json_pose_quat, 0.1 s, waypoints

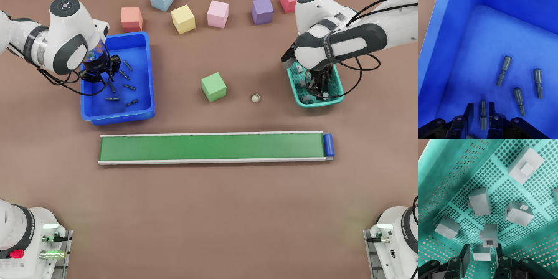R 441 -353 25, -32 -31 -89, 81 -59 -9, 36. L 487 355 35, 0 1 -100, 49 -87 0, 22. Camera -86 0 1038, 34 2 -94, 0 -100 -2
{"right": {"position": [0.441, -0.353, 0.025], "rotation": [0.063, 0.862, 0.451, -0.221], "gripper": 0.036}, "left": {"position": [0.487, 0.355, 0.035], "rotation": [0.002, -0.967, -0.254, -0.002], "gripper": 0.022}}

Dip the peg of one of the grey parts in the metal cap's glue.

{"right": {"position": [0.437, -0.354, 0.024], "rotation": [0.062, 0.856, 0.465, -0.218], "gripper": 0.000}, "left": {"position": [0.490, 0.353, 0.023], "rotation": [0.003, -0.964, -0.265, 0.003]}}
